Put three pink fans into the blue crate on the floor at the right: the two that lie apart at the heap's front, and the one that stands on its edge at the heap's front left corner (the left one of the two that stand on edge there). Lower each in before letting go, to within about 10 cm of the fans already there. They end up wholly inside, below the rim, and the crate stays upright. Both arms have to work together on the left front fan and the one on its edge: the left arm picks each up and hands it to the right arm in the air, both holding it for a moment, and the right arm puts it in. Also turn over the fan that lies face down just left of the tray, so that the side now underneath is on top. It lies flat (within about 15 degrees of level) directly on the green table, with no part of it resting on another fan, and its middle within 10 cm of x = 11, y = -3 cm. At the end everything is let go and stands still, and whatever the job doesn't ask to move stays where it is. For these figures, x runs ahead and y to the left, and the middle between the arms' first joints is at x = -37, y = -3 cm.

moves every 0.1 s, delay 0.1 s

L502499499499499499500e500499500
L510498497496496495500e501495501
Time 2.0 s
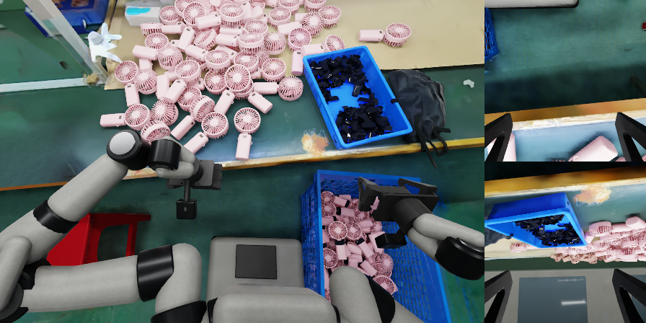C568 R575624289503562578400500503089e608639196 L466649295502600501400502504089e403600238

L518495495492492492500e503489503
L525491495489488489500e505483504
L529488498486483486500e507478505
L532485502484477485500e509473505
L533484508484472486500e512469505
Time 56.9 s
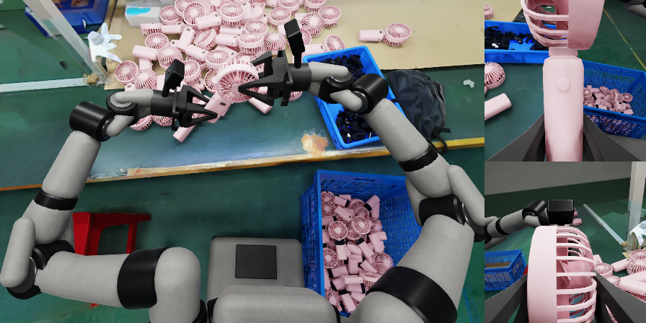C568 R494590333400497493492510599047e595609265 L480612330595531505508490401028e404611244

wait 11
L501500499500500500540
L501500499500500500540
L501500499500500500540
R500499498 L497500503500499500522
R500499498 L498500502500499500508
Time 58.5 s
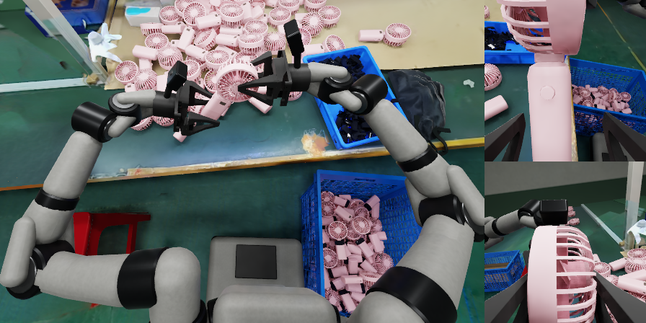C568 R494591334400497494494510599047e595609265 L482612329595531503507490401070e404611244

L498500502
hold
hold
hold
R506500499 L496499501500500500516
R513499500 L494498501500500499516
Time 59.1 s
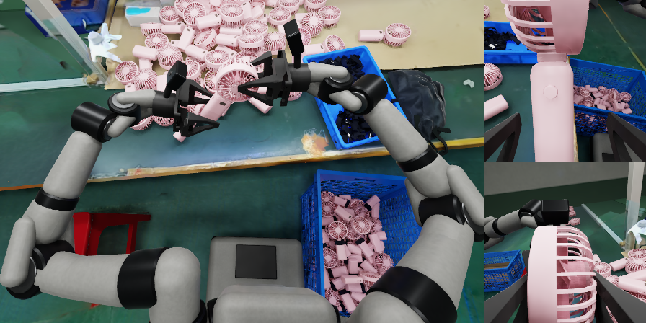C568 R494590333400497494493510599047e596609265 L481612329595531504507490401077e404611244

R522500501 L493497500500500499509
R528500501501501499490 L493497498
R529504497502502497490 L493499501501500497500
R527508493502503496490 L494497503502499494500
R524510489503503495490 L495499504501499493500
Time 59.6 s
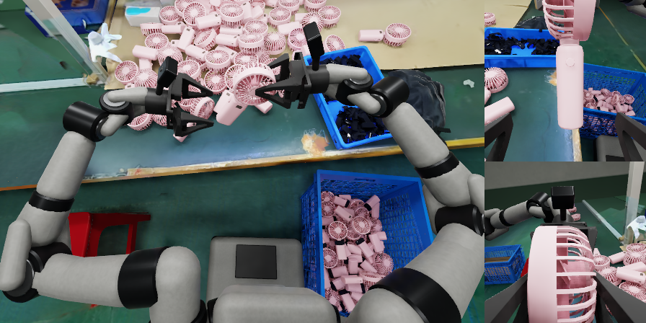C568 R504591331400500494494508599047e601606259 L478609330596527505508492401089e403611243

R522512488503503494490 L495499505502499493500
R522514487504503493490 L497498505503499492500
R522514487505503493490 L499498505503498491500
R522514488504503493490 L501499506502498491500
R521515488504503493490 L502499506502498492500
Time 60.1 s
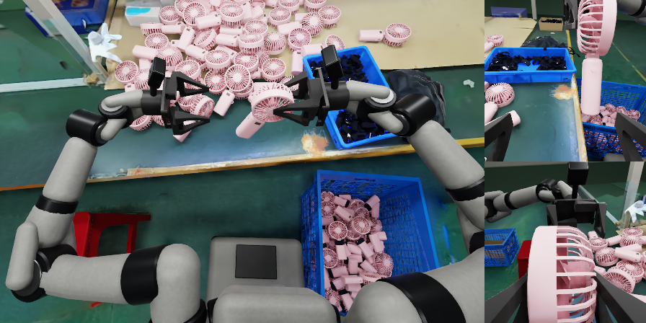C568 R513597323401511497497503600047e608601247 L477608332599514508508495400089e403616243

R521515487505503493490 L502497506503498491500
R521515486505503492490 L502498507503498491500
R521515487505502492490 L502499507503498491500
R521515487505502493490 L503498507503498491500
R521516487505502493490 L503500507502498491500
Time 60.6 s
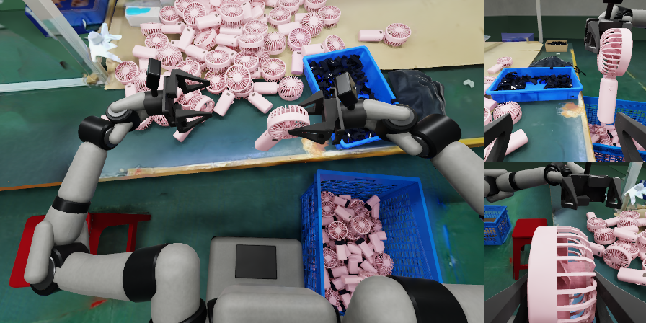C568 R521603315403523501500494600047e612593233 L478606335599499510510500401089e404623244

R521517486504501492490 L503500507503498492500
R521518486504501493490 L503499507503498492500
R521517486505501493490 L503499507503498492500
R521518486505501493490 L503500507503498491500
R520517486504500493490 L503500507503498491500
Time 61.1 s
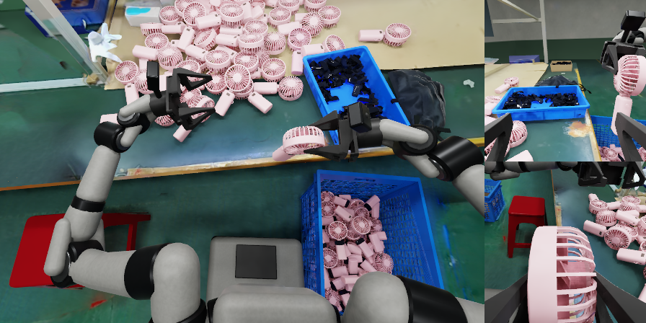C568 R530610307406533505499484599047e610583220 L479605337598484512513503401089e407631246

R520517486504500493490 L503500507503498492500
R520516486505499493490 L502499507503498492500
R520516485505499493490 L503499507503498492500
R519516486505499493490 L503500506502498493500
R513511491503500495490 L502501504501499495500
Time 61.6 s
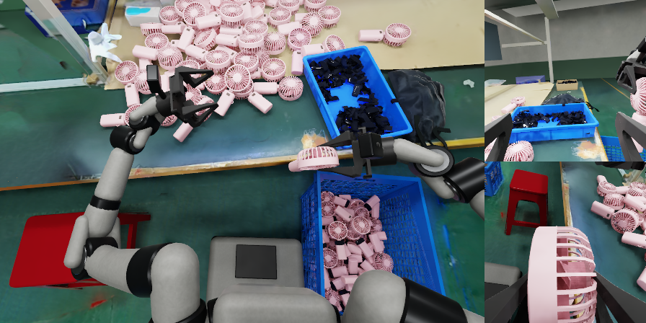C568 R539617299410544506494475597047e606575211 L481604340594470513516506401089e410639248

R511509493502500496490e498500490 L501501504501499497500
R510508492503500497490e498502490 L501501503501499497500
R510503496504499497490 L502500502
R509500499504500497490 L502500502500499498500
R508504499502501497490 L501501503
